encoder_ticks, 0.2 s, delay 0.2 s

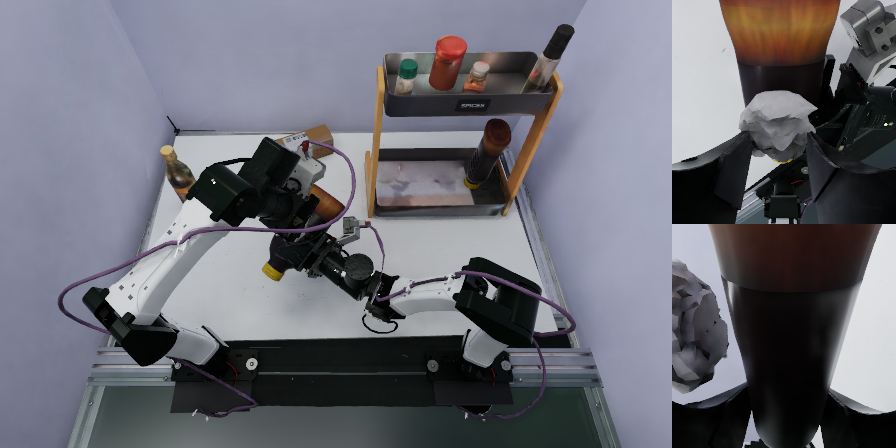R joints 64 95 40 55 15 66, 217 122 193, 66 75 0, 31 -28 -91, 55. L joints -41 82 98 -73 0 1, 238 109 280, 44 -35 -83, -64 -77 -1, 49. Camera -161 19 949, 51 0 -86, 0 -100 0
2780,3129,2498,2674,2213,2794,55,1581,2984,3165,1220,2053,2060,49

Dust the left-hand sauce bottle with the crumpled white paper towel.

2635,3078,2488,2613,2062,2635,15,1601,2986,3281,1098,2076,2076,6
